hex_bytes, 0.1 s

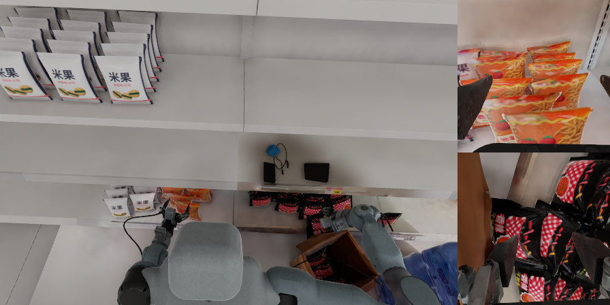R 489 1238 427, -18 93 32, -37 -37 85, 58. L -216 1217 504, 21 27 94, 98 -1 -22, 101. Camera 1602, 2 84 55, 100 -2 0

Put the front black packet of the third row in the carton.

7B08308707B77E47F7597800800800800800800000
